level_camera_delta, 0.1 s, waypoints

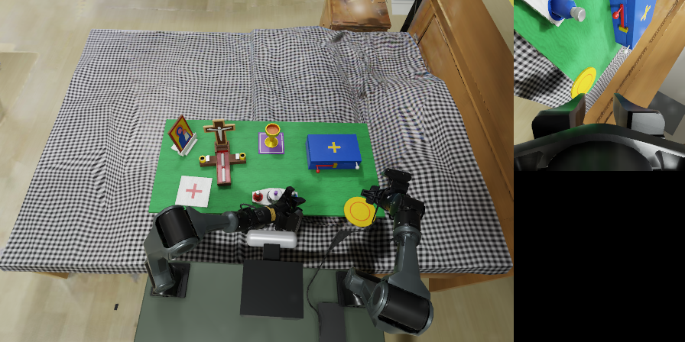R 422 889 386, 17 85 50, -95 0 32, 66. L 158 936 375, 78 47 41, 19 -81 56, 33. Camera 1347, 1 88 47, 100 -2 0

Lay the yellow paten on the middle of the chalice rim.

R499499500500500500501 L532487496506503492499
